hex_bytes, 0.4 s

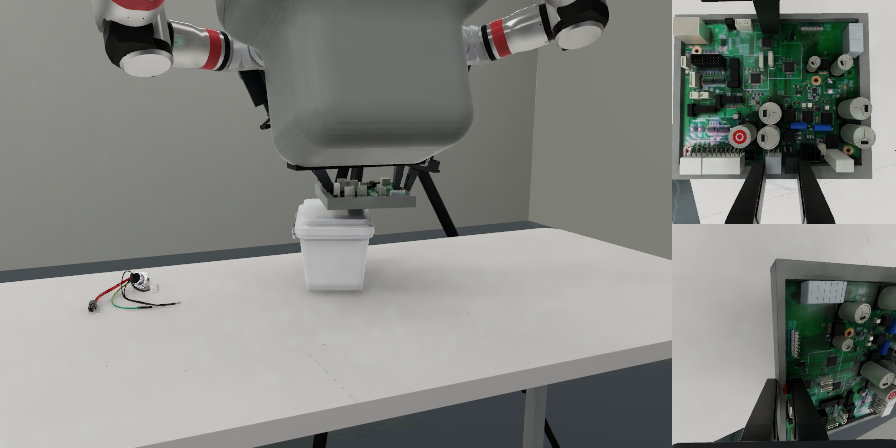R 127 189 1292, -25 97 -3, -96 -25 -14, 13. L -21 182 1258, 51 86 7, 15 0 -99, 28. Camera 382, 0 20 98, 100 0 0

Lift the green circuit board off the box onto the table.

8C47967E780081A78AFFF86990F83D840800799FFF
